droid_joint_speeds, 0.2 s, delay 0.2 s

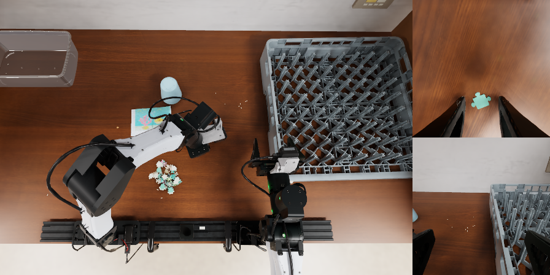R joints -1 1 1 -5 -4 1, 246 -240 176, 99 5 -9, 5 -100 -2, 94. L joints -43 114 70 -33 5 26, 285 -37 15, 10 -23 -97, -94 -35 -1, 36. Camera 32 -45 885, 30 -1 -95, 0 -100 1

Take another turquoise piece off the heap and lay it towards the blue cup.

[0.00, 0.00, 0.00, 0.00, 0.00, 0.00, 0.00, -0.03, -0.40, -0.44, -0.04, -0.04, 0.41, 0.61]
